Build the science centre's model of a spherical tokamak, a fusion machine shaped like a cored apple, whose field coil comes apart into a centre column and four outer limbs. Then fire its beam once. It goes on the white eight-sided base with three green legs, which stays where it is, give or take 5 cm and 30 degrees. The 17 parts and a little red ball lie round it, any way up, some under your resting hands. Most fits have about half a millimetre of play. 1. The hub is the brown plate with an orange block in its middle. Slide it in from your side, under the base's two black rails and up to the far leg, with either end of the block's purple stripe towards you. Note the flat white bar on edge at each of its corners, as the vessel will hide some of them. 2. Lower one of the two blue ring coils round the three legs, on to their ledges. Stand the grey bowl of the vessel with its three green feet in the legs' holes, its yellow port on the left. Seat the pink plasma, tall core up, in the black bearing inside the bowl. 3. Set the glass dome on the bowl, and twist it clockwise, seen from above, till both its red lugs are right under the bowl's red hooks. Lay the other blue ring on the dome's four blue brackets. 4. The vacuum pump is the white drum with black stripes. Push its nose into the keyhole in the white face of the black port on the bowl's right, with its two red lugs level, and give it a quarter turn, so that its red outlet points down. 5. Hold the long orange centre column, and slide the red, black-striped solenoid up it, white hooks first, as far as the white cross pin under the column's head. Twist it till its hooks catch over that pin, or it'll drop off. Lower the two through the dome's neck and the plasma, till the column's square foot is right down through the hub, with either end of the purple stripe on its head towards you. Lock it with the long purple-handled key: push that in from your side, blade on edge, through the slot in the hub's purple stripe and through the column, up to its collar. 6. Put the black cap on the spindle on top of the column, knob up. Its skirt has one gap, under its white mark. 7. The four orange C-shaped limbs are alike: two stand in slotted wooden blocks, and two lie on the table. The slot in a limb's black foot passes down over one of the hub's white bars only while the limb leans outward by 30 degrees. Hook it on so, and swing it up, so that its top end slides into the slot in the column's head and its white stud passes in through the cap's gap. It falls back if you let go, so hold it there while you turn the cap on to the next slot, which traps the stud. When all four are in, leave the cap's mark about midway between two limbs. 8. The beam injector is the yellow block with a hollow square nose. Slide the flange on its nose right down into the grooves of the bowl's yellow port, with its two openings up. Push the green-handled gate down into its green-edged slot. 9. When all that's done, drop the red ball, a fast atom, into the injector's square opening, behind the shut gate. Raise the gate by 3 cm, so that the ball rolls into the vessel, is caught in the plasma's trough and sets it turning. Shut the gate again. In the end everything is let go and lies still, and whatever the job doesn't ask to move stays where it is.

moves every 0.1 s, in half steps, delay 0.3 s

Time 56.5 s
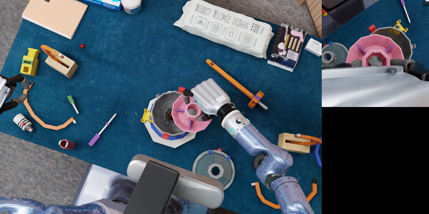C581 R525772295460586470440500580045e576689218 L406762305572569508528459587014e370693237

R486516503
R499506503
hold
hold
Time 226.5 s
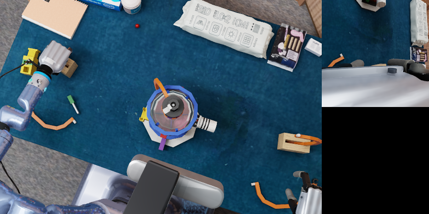C581 R597769241465576554528453584041e595703173 L412827346501600500552499586056e379757244

L501504496
L501504497
hold
hold
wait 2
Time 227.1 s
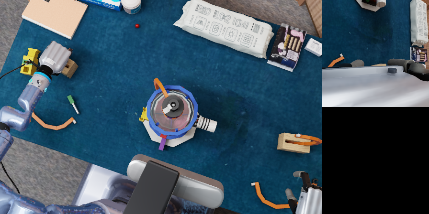C581 R597769241465576554528453584041e595703173 L412827346501600500552500585056e379757244

L499502498500500500522
L500502500500500500522
L500502500500500500516
L497506497498500501505
L496506495
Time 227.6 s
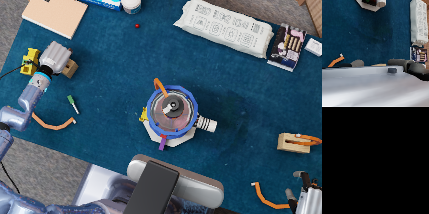C581 R597769241465576554528453584041e595703173 L412827346501600501552499585060e379757244

L499506496
L501504496
L501496497
L499486498
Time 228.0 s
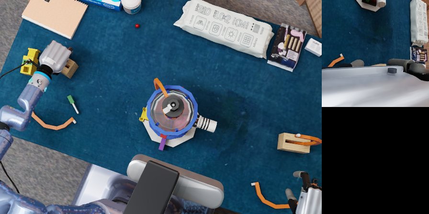C581 R597769241465576554528453584041e595703173 L412827347501600501552499585064e378756244

L499460503
L497442503
L495418480503498484500
L493402454505496471500
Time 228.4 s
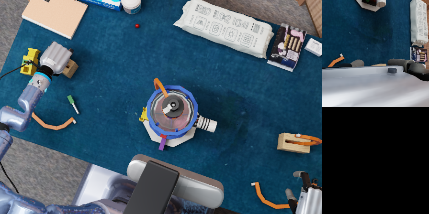C581 R597769241465576554528453584041e595703173 L412826345500600499553500585064e377755242

L490400438505498466500
L498404431504500463500
L493404430505500465500
L495408428503498465500
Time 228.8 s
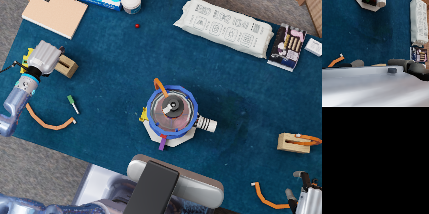C581 R597769241465576554528453584041e595703173 L411809340515599501550491586065e370747235

L493408429503496465500
L491408429500494464500
L483444455488482483500
L476478479475470500500
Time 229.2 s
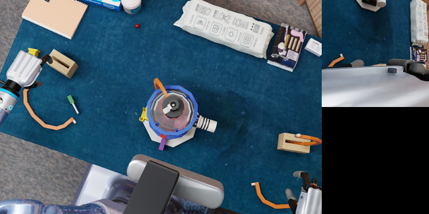C581 R597769241465576554528453584041e595703173 L409789325541591504543477587065e363727223

L483518474479468512500
L487546462489470518500e498440545
L468596450500468530500e496496537
L462628431505472534500e502584489
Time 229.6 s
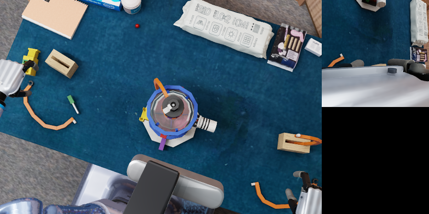C581 R597769241465576554528453584041e595703173 L404781318548588503527482595065e363721212

L485618431511484526500
L488606441516490528500
L494608439508492537500
L503606435502494544500
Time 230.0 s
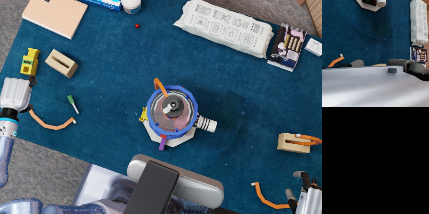C581 R597769241465576554528453584041e595703173 L399800307524596516515480597065e365730211

L527582444493496542500
L537568447483498544500
L546546461484500535500e548558492
L541538465485500530500e544550500
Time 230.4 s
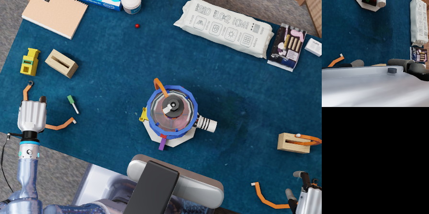C581 R597769241465576554528453584041e595703173 L400818297497598520517481597065e373751203

L530524477490500520500
L521516487493500511500
L504508494496498506500
L501504497
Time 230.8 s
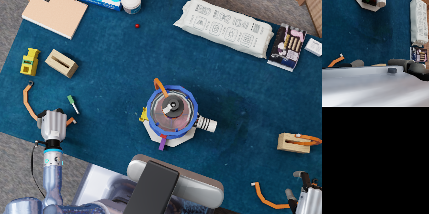C581 R597769241465576554528453584041e595703173 L408827289470595509521497598065e383763201

hold
hold
hold
L498498501502500499460
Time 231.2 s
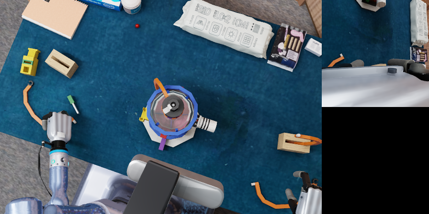C581 R597769241465576554528453584041e595703173 L409829288467594506521501598065e386765200

L500498500502500499460
L497500499501500502483
hold
hold
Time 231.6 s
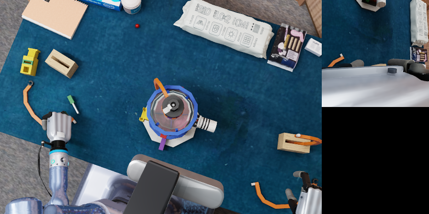C581 R597769241465576554528453584041e595703173 L409829288467594507520500598038e386765200

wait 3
L496514501
L492524503
L491524503
L491518505
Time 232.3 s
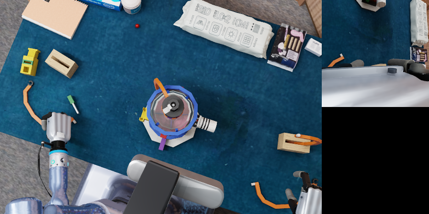C581 R597769241465576554528453584041e595703173 L409829288467594507520499598029e386765201

L491514505
L491508505e491500518
L492506507e491500518
L495510504
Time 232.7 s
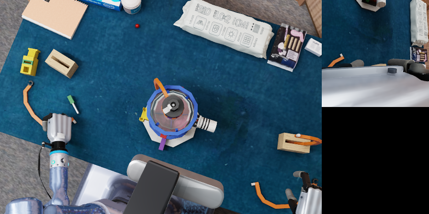C581 R597769241465576554528453584042e595703173 L408835287467594507520500598029e386766202

L494514500
L496510501
L499504503
hold
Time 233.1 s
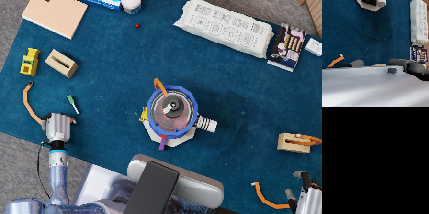C581 R597769241465576554528453584042e595703173 L406836288467594507520500598029e386767204

hold
hold
L498502501499500498473
L498502501499500498473
L498502501500500500493
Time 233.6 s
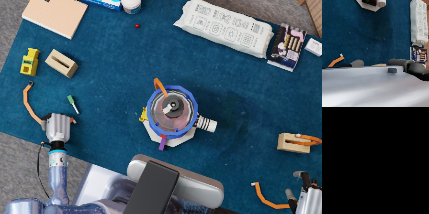C581 R597769241465576554528453584042e595703173 L406837288466594507520500598029e386767205

L498504501500500500493
L498502501500500500493
L498498501
L498476501e485488507
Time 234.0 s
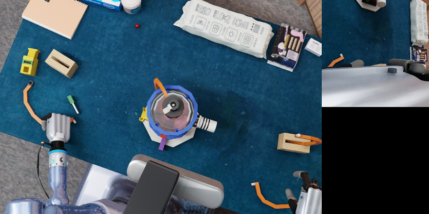C581 R597769241465576554528453584042e595703173 L406837288467594507521500598012e386767205

L498454501e476480504
L504464501
L508488499
hold
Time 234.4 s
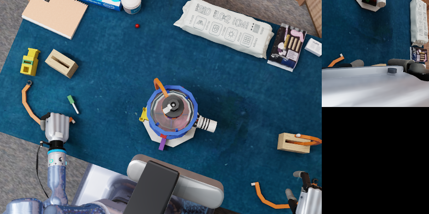C581 R597769241465576554528453584042e595703173 L405833288466594507520500598012e384766205

hold
hold
L502494493503502503493
L502486489508504504493
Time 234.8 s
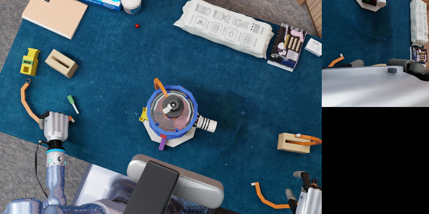C581 R597769241465576554528453584042e595703173 L406831289467594507520500598012e383764205

L505472477516508509493
L505458466524512515493
L510450454529516518493
L509444451532518521493
L510442448535518522493
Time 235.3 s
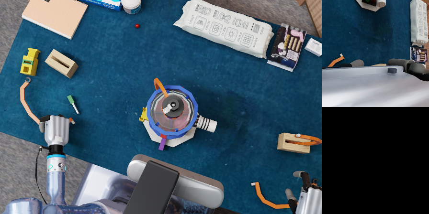C581 R597769241465576554528453584042e595703173 L408826286463591518525491596012e383764203

L510442450535518522493
L519442462534522520493
L526440472532526521493
L547458514518530515493
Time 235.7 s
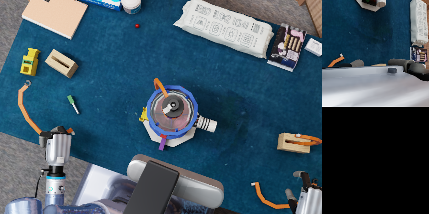C581 R597769241465576554528453584042e595703173 L411813277455577546540472587012e384763199

L564476550503532509493
L569496578487526500493
L561512591477520495493
L560516596475520494493
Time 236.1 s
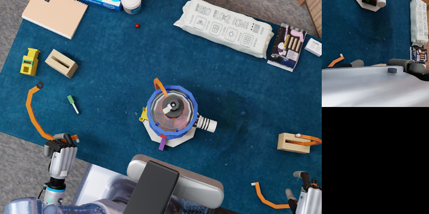C581 R597769241465576554528453584042e595703173 L418803276458562567560464571012e383762202

L562514595475520496493
L564514594475518496493
L564512596475518494493
L564512596475520494493
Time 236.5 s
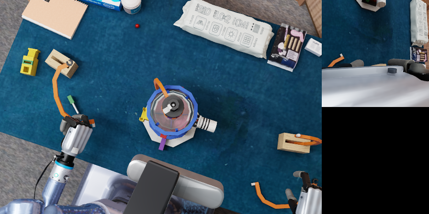C581 R597769241465576554528453584042e595703173 L431807293469574560570475567012e376759216

L564510596477520495493
L564510596477520495493
L561512600475518496493
L558512601476518498493
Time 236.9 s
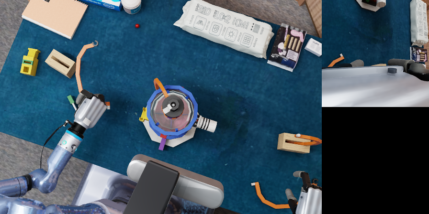C581 R597769241465576554528453584042e595703173 L443812312479586546577486562012e375756234

L558512601478518499493e550454610
L554516602478518499493e564452607
L548518598479518501493
L518516566490510508493
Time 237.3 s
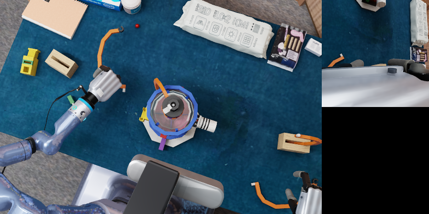C581 R597769241465576554528453584042e595703173 L458817332490596527585494552012e383748257

L510518554494508508493
L523528549485510501493
L512518542498508505493
L495514523507502508493
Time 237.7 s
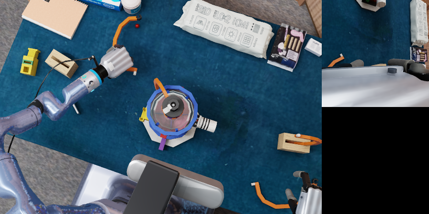C581 R597769241465576554528453584042e595703173 L466820345494599516589498545012e394742272

L494512502
L498504501
L497498503
L499498503
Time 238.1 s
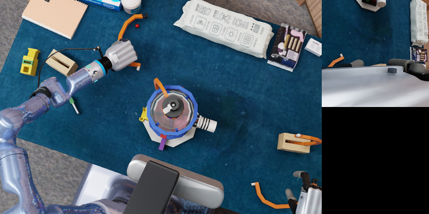C581 R597769241465576554528453584042e595703173 L468824351493599513591501542012e403740278

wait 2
L501502502
L501506502
L501518502499500498493
L500526500
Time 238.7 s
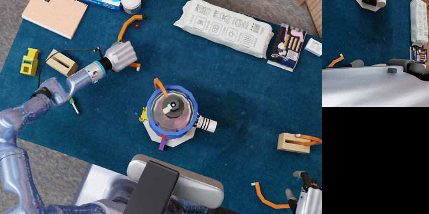C581 R597769241465576554528453584042e595703173 L468824351493599513591501542012e404741278

L496528499
L498526501
L498516494
L497510486498504501493
